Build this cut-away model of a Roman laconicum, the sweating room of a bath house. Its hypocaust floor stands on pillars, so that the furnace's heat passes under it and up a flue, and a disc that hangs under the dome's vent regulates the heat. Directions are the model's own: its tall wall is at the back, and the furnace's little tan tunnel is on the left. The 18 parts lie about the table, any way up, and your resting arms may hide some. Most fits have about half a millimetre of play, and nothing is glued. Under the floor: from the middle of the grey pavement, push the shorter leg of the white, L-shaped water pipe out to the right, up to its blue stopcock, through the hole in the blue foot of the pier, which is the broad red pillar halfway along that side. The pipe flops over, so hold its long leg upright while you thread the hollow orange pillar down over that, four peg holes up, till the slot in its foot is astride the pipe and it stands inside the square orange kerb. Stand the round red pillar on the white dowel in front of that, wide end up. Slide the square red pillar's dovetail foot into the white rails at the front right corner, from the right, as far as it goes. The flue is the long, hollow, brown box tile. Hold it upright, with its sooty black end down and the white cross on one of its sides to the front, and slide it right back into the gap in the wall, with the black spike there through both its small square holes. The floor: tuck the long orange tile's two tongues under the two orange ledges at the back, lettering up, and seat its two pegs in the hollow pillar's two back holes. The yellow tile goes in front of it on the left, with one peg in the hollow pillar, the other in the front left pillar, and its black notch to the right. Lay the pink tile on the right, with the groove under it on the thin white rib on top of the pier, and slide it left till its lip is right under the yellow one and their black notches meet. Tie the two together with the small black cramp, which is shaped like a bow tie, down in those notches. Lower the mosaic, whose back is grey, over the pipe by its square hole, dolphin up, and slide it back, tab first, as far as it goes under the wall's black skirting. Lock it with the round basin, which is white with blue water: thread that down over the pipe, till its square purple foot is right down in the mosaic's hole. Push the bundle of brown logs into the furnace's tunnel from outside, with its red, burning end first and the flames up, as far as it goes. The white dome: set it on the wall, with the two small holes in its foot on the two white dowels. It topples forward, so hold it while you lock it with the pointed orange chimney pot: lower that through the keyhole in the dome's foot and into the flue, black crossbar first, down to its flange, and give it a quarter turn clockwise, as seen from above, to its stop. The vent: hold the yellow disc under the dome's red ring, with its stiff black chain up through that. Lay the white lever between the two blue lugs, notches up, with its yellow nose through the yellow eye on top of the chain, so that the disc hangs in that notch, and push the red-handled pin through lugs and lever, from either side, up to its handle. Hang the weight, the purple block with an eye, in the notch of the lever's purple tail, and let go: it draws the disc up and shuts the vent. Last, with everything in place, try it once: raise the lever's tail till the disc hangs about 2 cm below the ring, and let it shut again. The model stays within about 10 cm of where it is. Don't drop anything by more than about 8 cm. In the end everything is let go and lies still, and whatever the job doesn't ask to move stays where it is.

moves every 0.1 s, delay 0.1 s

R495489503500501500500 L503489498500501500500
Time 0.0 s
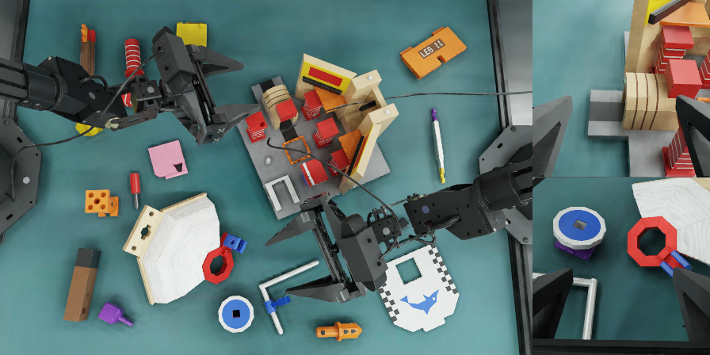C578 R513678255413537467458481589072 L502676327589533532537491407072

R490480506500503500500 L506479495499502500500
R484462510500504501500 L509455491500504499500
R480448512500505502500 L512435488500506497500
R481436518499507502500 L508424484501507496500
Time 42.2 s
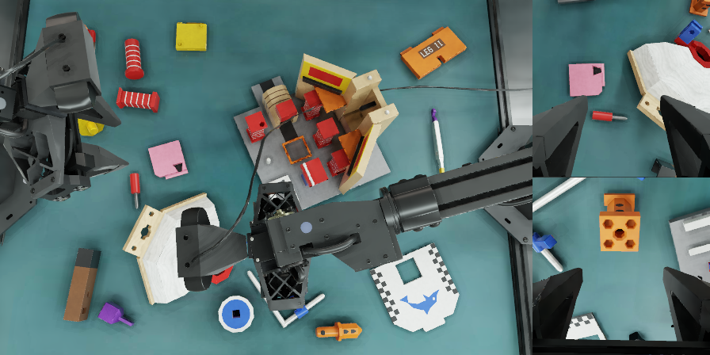C578 R514671262501600502492499600058 L465635290552585505526490404050

R500506499
R500506499
R500506499
R499506500
R500506499
R500506499
R498516498500501499500
R496526498
R496523498
R497522500499501499500
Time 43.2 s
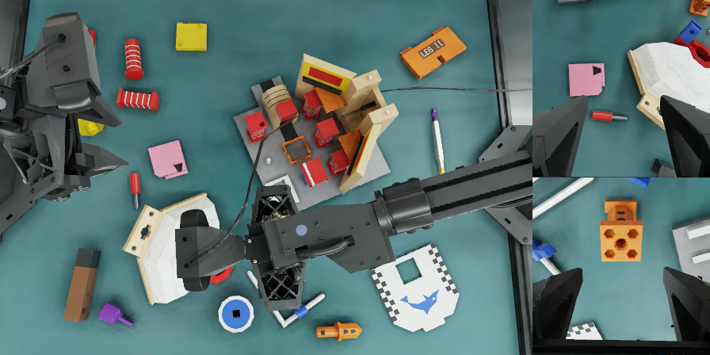C578 R513675262501600501492499600058 L465635290552585505526490404050

R498521500
R498521501
R498518501
R499515502
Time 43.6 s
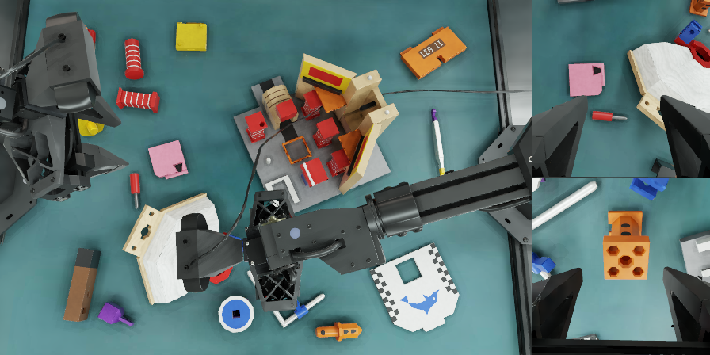C578 R513680261501600500493500600058 L465635290552585505526490404050

R500515502
R500515502
R500516502
R500515503
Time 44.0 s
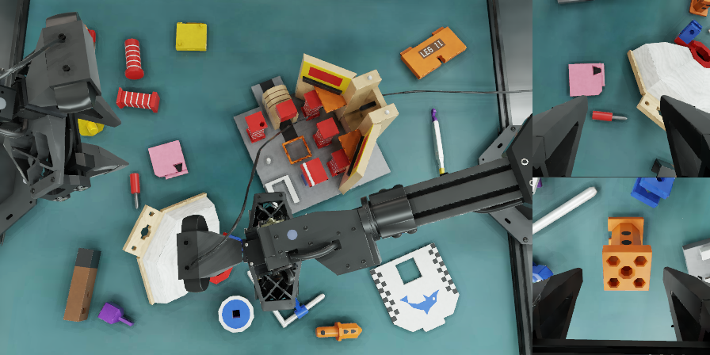C578 R512683261501600500493500600058 L465635290552585505526490404050

R500513503
R500510503
R500508503
R501507502
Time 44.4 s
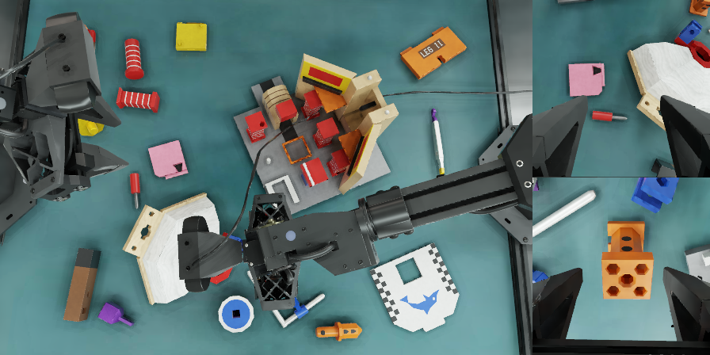C578 R512685261501600500493500600058 L465635290552585505526490404050

R500506502
R500506503
R500506502
R500506503
R501506503
R501506502
R500506502
R500506502
R500505502
R500506503
R500506503
R500506502
R500506502
R500505503
R500504502
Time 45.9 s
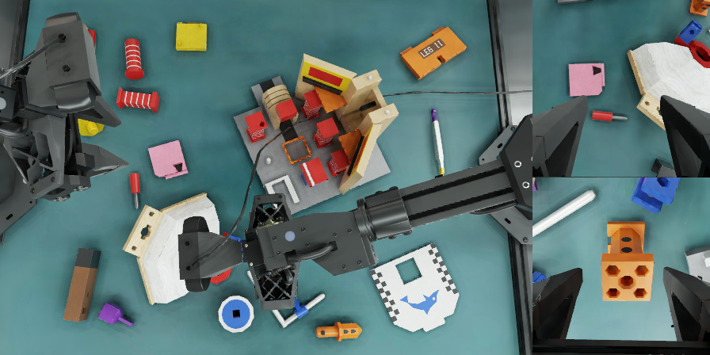C578 R513685261501600500493500600058 L465635290552585505526490404050

R500504502
R500504502
R499504502
R500504502
R500504502
R500504502
R500504503
R500504502500500500460
R500503502500500500460
R500503502500500500460
R500503503500500500468
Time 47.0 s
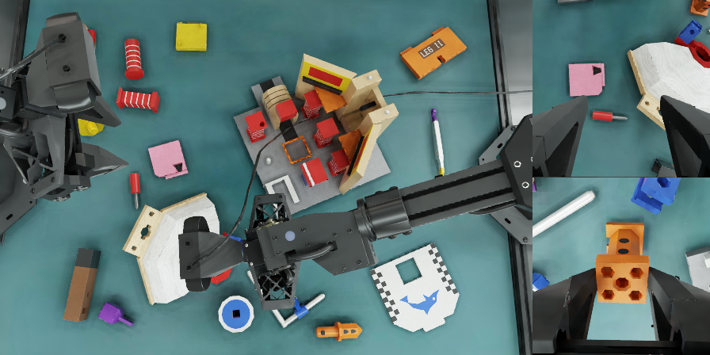C578 R513686261501600500493500600033 L465635290552585505526490404050

R499502502500500500468
R499502502500500500468
R500493502
R500483502
R501472502
R499463502500499503490
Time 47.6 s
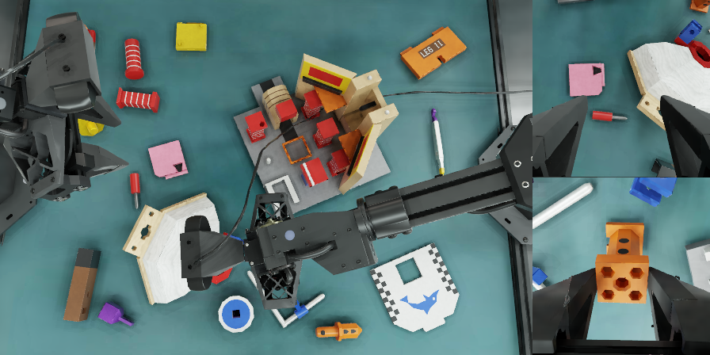C578 R514684261504600501493499600033 L465635290552585505526490404050

R506453506500497504490
R512448511499495504490
R524443516499493504490 L509503494493494502484
R535442522500492502490 L518506487486488503484
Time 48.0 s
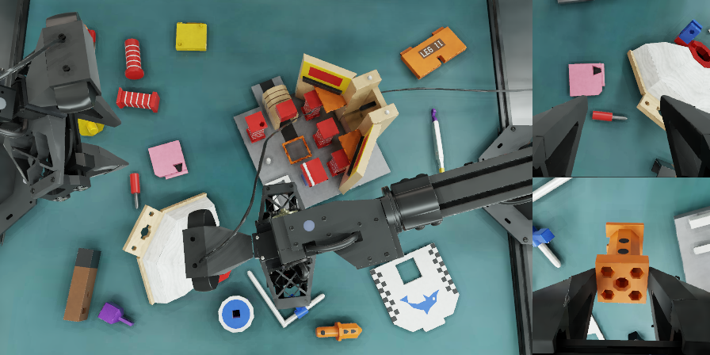C578 R519669264502600500487500599033 L466636290551586504527488405043

R542444523500491501490 L530509479479481504491
R546447523500491501490 L537508474475477504500
R547456522501492501490 L540510471474475506500
R547463520501492501490 L540512470474474507500
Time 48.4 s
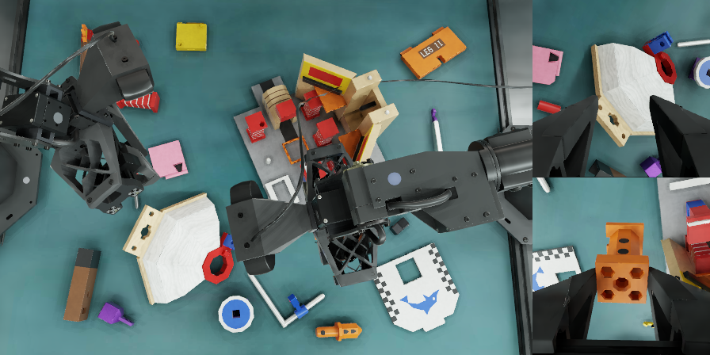C578 R534650271501600500476500597033 L477641283544589494555467423035

R546471519501492501490 L539515469475474508500
R547477520500492500490 L538515467476474508500
R545487519500492499490 L537517467476474509500
R543494517501493499490 L536518467477474510500
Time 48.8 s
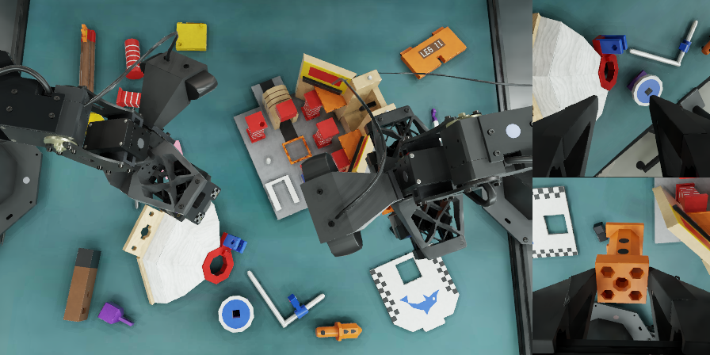C578 R550640278499600500466500594033 L490649273538591482581458460035

R534501512501495499490 L534521468478473511500
R526505509501496499490 L533521468478473512500
R513507506501497498490 L532522469479473512500
R504505504 L532523469479473513500
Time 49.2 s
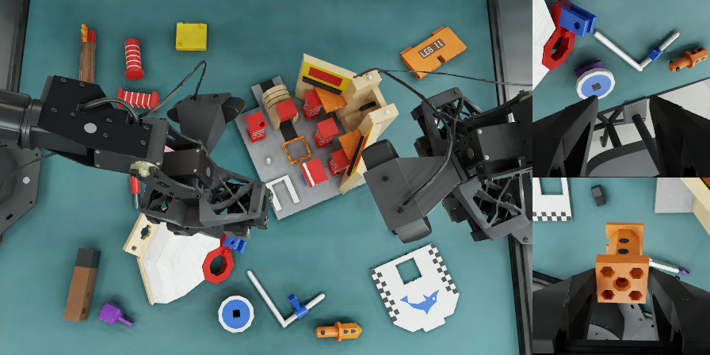C578 R561640281499600500461500592033 L501660264531590471595468503035

R500504502 L530525469480473514500
R499504502 L528527469481472514500
R499504502 L525526471483474514500
R498504502 L523524472484476513500
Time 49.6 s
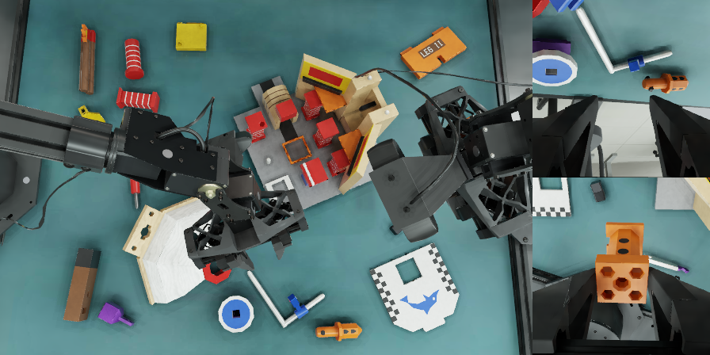C578 R561640281500600500460500592033 L511673256526589462590492542035

R499504501 L517519475488484508500
R499503501 L513514479492490505500
R499503501 L509509481495495502500
R499503501 L508506482497498500500
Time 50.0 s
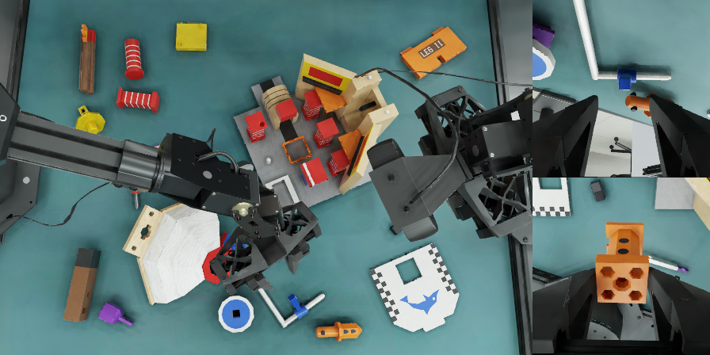C578 R561640281500600500460500592033 L515683251524588458582505557035

R499503501 L505499486
R499503501 L502494489
R499504501 L502489491
R498503501 L502488493
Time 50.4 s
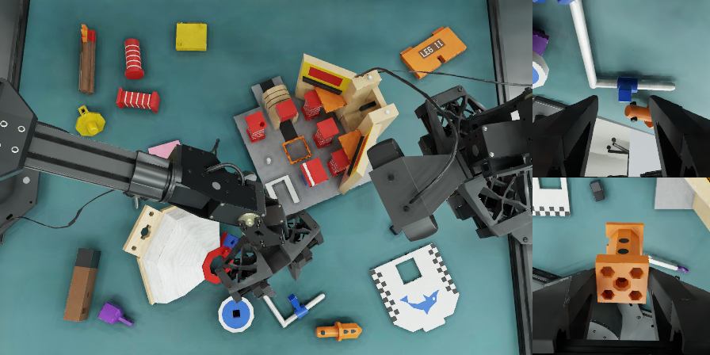C578 R561640281500600500460500592033 L516685249524588458582505557035

R499503500 L501489493
R499503500 L501489493
R499503500 L501489492
R499503500 L501489493
R498503500 L502488493
R499503501 L501489493
R499503501 L501489493
R499503500 L501489492
R499503500 L501489493
R498503500 L501489492
R499503501 L501489492
R498503500 L501489493
R499503500 L501489493
R499503501 L501489492
R499503501 L501489493
R498503500 L501489492
R499503500 L501489493
R499503500 L501489492
R499502500 L500489492
R499502500 L501489493
R499502500 L501489493
R499502500 L506492485499500497500
R499502500 L511496478499500496500
R499502500 L509496479499501496500
R499502500 L507496479499501496500
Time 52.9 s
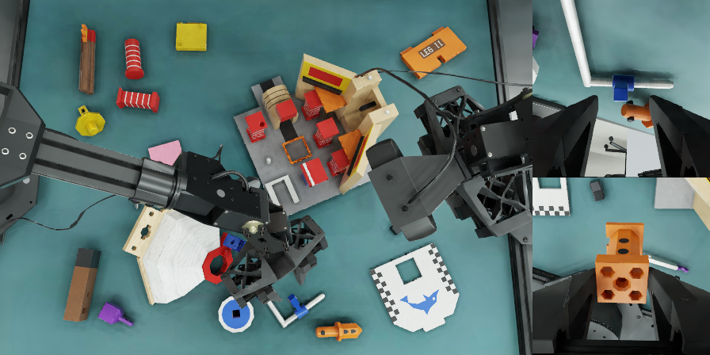C578 R561640281500600500460500592033 L519687246525587458582503557035

R499502501 L508498482499500496500
R499502500 L509498484499500497500
R499502500 L506494486
R499502500 L504493488
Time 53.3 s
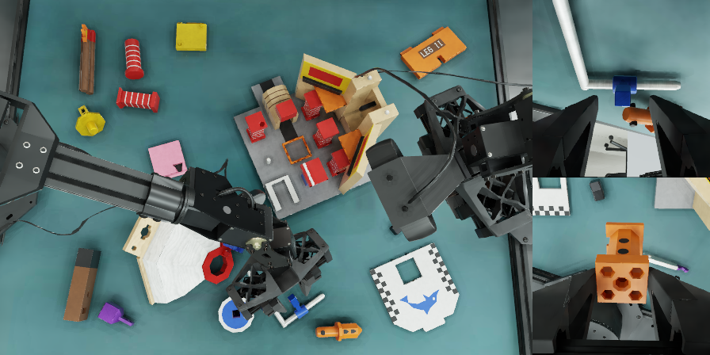C578 R561640281500600500460500592033 L521690243527587459582502557035

R499502500 L504494490
R499502500 L503496489
R499502500 L503495489
R499502500 L503495489
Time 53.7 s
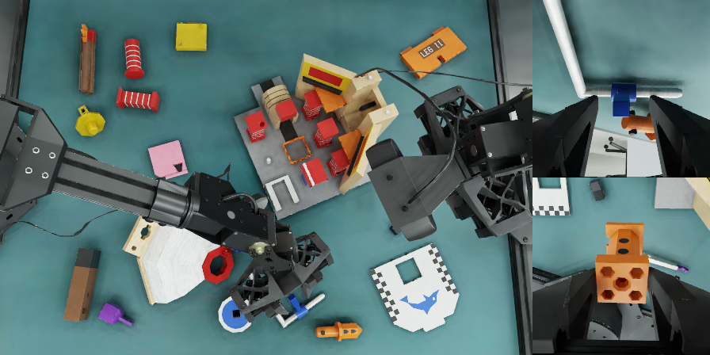C578 R561640281500600500460500592033 L521693242527587459582501557035

R499502500 L503494489
L503492490
L503490491
L502488491
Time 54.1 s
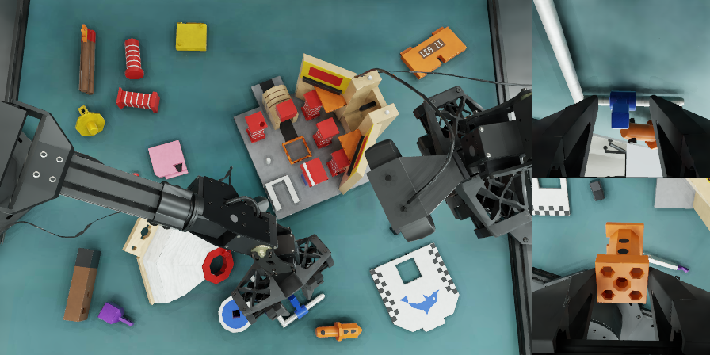C578 R561640281500600500460500592033 L522695242527587459582502557035

L501487491
L501488491
L501487491
L501488491
L501487491
L501487491
L501487491
L501488491
L501487491
L501487491
L501488491
L501488492
L501488491
L501487491
L501488491
L501488492
L501487491
L501488492
L501488491
L501487491
